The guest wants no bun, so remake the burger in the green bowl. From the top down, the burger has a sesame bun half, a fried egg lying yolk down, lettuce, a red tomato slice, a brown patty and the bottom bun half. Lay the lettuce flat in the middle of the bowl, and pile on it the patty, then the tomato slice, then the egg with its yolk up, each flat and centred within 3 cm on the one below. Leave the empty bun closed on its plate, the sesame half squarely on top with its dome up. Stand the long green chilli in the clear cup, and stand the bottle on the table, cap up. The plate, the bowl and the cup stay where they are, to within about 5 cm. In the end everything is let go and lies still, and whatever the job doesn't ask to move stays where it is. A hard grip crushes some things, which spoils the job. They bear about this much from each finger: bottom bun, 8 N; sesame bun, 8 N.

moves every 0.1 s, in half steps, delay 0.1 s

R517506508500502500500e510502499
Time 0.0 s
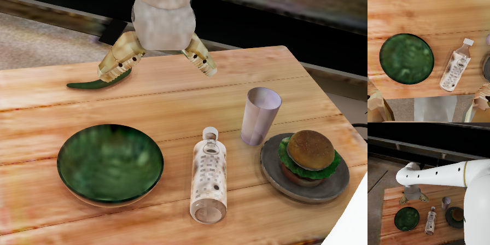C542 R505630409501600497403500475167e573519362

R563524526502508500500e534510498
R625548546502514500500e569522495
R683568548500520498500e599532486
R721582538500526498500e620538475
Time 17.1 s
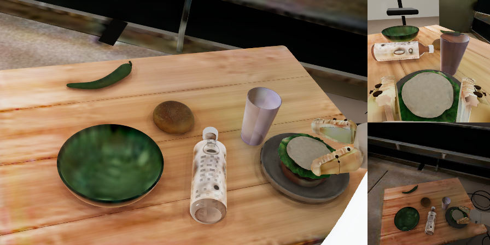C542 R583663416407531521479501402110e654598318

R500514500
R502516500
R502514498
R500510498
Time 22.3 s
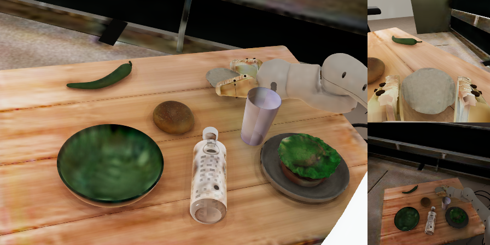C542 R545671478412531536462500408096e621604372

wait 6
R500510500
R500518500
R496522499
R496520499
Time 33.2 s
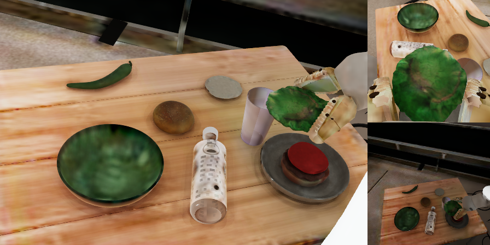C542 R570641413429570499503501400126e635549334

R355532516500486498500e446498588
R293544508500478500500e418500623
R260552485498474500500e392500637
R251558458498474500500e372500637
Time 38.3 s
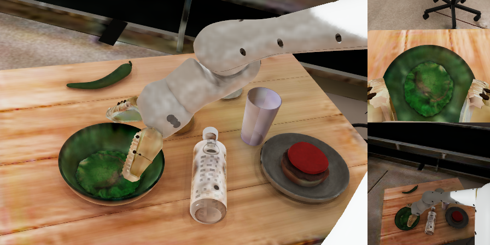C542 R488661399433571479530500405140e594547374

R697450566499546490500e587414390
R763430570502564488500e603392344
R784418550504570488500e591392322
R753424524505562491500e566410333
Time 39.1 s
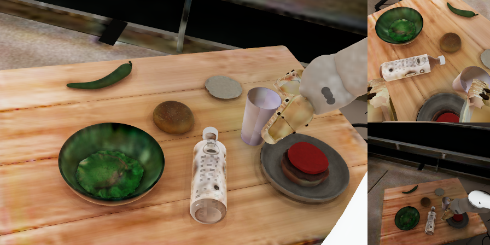C542 R554641411437576518471499404140e615523335

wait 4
R537532513500510498500e515516508
R617606533501532494500e550560520
R680666531497548492500e580598524
R657650504495542495500e573590515
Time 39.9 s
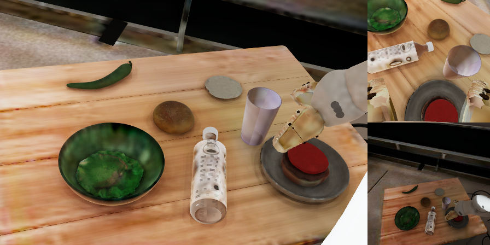C542 R569654416443578528458502409140e620528337

R575576494496520499500e538546505
R517520496
hold
hold
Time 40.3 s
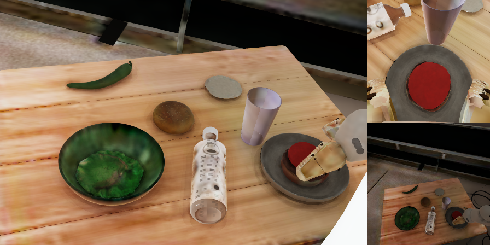C542 R584669416448579533446500416140e628538339

hold
R500508502500500500495
R500518502500500500495
R500522500500500500495
R500520500500498500495
R500512502500498500495
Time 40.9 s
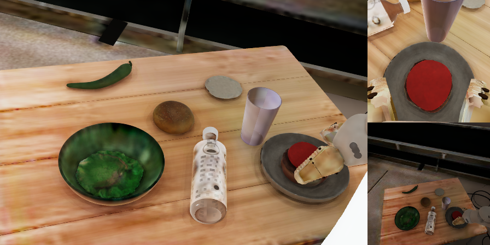C542 R584672416448579533446500416134e628540340

R500510502500500500495
R500512500500500500495
R500510500500500500495
R500506500500500500495
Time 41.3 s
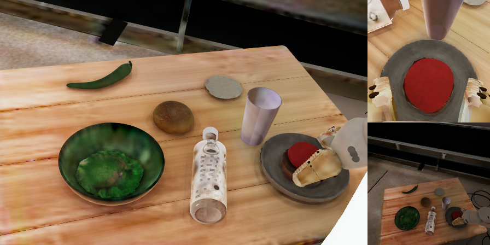C542 R584674416448579533446500416127e629542341

R500502502502500500495
R500500502502500500495
R500498502500500500495
R500498502500498500495
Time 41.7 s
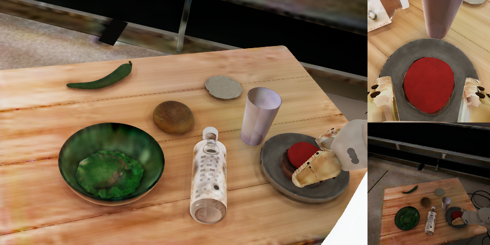C542 R584675416448579533446500416120e629543341

R500498502500498500495
R502500500500500500495
R502500500500500500495
R500500500500500500495
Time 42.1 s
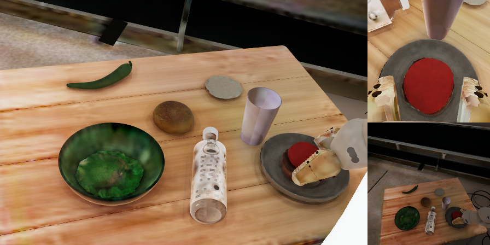C542 R584675416448579533447500415113e629543341

R500500500500500500495
R500500500500500500495
R500500500500500500495
R500500500500500500495
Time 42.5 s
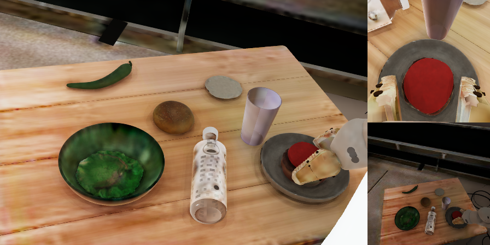C542 R584675416448579533447500415106e629543341

R500500500500500500495
R500500500500500500495
R500500500500500500495
R500500500500500500495
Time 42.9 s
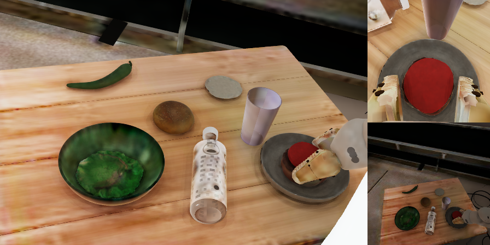C542 R584675416448579533447500415099e629543341

R500500500500500500495
R500500500500500500495
R500500500500500500495
R500500500500500500495
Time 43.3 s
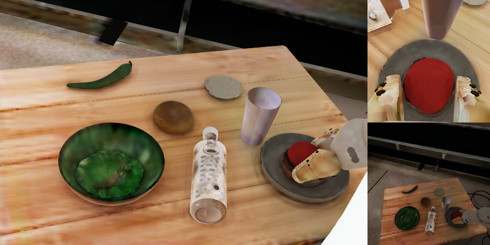C542 R584675416448579533447500415093e629543341

R500500500500500500495
R500500500500500500495
R500500500500500500495
R500488500500500500508
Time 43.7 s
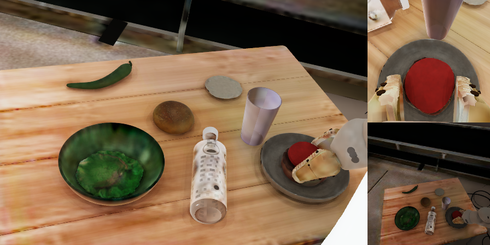C542 R584675416448579533447500415092e629542341

R500476500
R500468500
R500468500
R500478500
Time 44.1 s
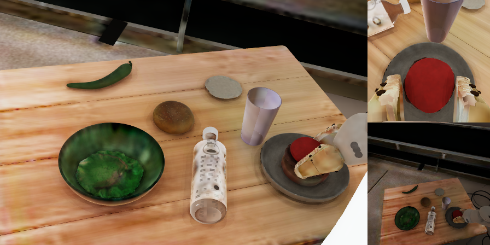C542 R584670416448579533447500415092e628540339

R500490500
hold
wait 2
R480462501500494500500e483472494
R440384498500482500500e449420473
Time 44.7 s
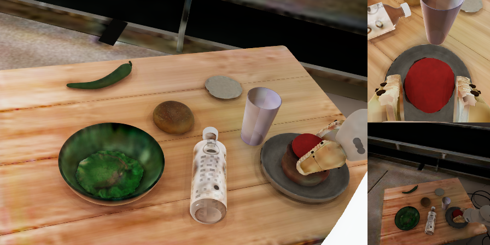C542 R584668416448579532447500415092e626536337

R410322493502474498500e426386448
R422344492504476499500e436404445
R464424497504488499500e469456472
R494482501
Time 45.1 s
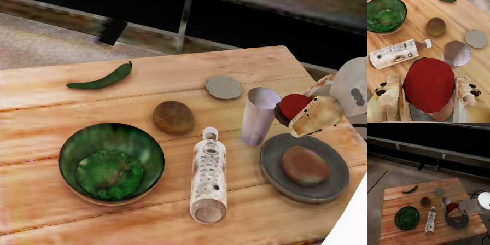C542 R570641414443579524460500408092e616521331

hold
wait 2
R481504504500494498500e494502513
R428516511500478498500e478510550
R359530514500458500500e453522597
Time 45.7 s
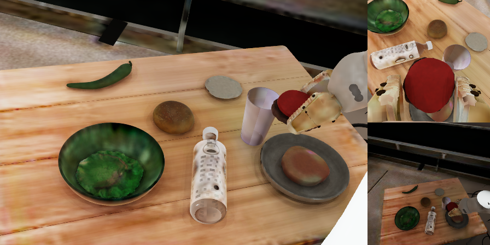C542 R567641414443579523464501407092e614521333

R298546506500442502500e422532633
R259556489500430502500e394540650
R247560464498426500500e368546650
R256560439498428500500e354546633
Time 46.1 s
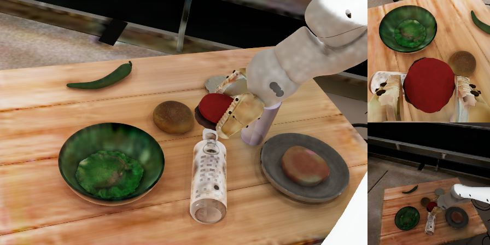C542 R528650414439579499504501400092e598526356

R286554424498434502500e357544607
R334544428498448502500e379536577
R397528451498468502500e420524544
R457512476498486500500e465510518
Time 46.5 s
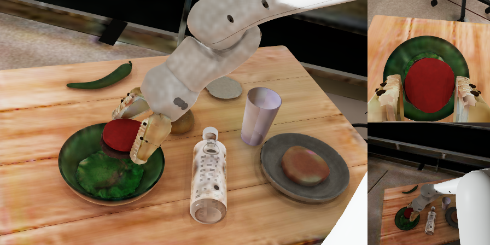C542 R490659402444579474543501410092e574534375

R491504495
hold
hold
hold
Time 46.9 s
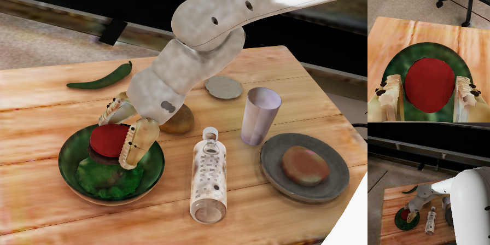C542 R487660400446579471547500412092e570535378

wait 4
R500512500
R500524500
R500530500
R500530500
R500530500
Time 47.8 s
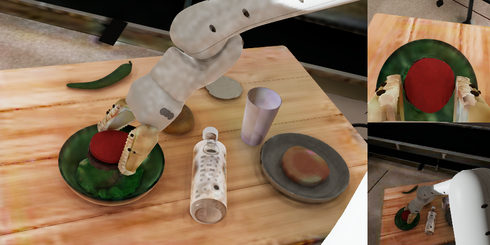C542 R487664400446579471547500412092e570538380

R500532500
R500532500
R500530500
R500526500
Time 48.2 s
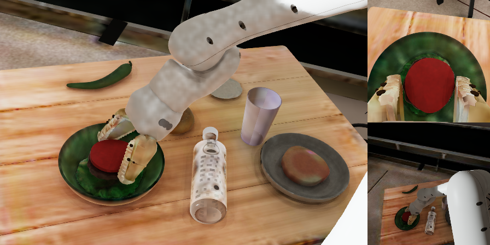C542 R487670400446579471547500412092e569542382

R500520500
R500512500502500500514
R500504502502500500510
hold
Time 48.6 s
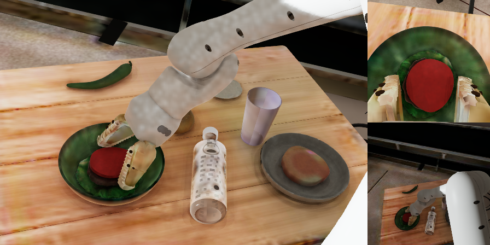C542 R487673400445579472547501411100e568544384

hold
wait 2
R500490498
R500478498
R500468500
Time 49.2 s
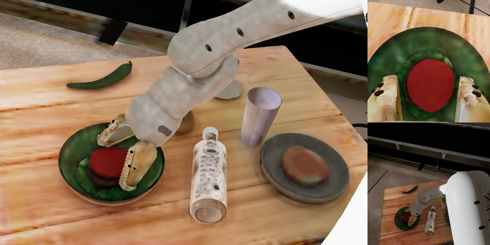C542 R487673400446579472547501412102e568543383

R498466502
R498476502
R500478502500502500508
R500474500498502500508
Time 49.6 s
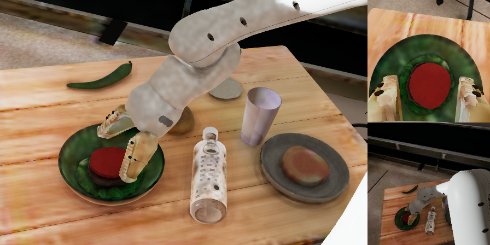C542 R487667400446579472547501412104e569539381

R500468500500500500505
R500466502
R500466502
R500480502
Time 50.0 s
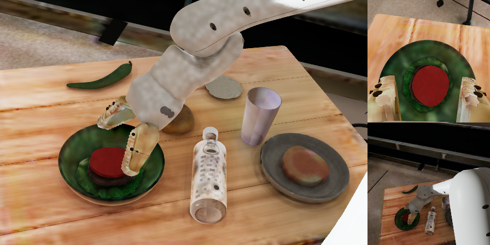C542 R487662400446579471547500412110e570536378

R500492502
hold
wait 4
R499500506500502502500e506506503
R493500523497506506500e515520510
